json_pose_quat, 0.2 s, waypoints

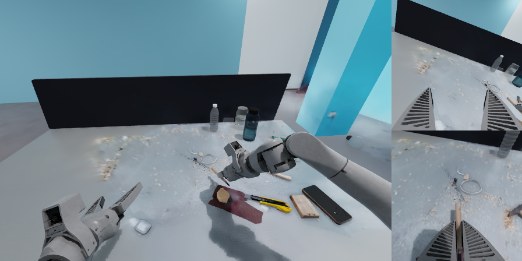R 395 -93 68, 55 30 -78, 48 -88 0, 12. L 211 257 188, 93 0 -37, 12 -94 32, 119. Base. Camera -119 25 607, 86 -1 -51, -2 -100 -1
{"right": {"position": [0.395, -0.093, 0.068], "rotation": [0.084, -0.914, -0.235, -0.320], "gripper": 0.012}, "left": {"position": [0.211, 0.257, 0.188], "rotation": [0.100, 0.814, 0.143, 0.553], "gripper": 0.119}, "base": [0.000, 0.000, 0.000]}

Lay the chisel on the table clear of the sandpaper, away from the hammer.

{"right": {"position": [0.389, -0.067, 0.065], "rotation": [0.094, -0.908, -0.260, -0.314], "gripper": 0.000}}
